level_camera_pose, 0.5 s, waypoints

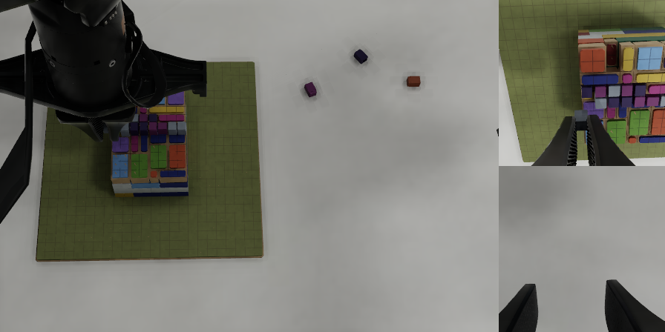R 256 531 270, -7 97 24, 96 1 28, 39. L -91 603 308, 0 100 -1, 100 0 3, 6. Camera 680, 4 91 41, 100 -4 0
R564633318493597524596501528039 L477651327500600499600500503006

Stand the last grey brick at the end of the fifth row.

R564633318493597523596501528040 L478652328500600498600500503001
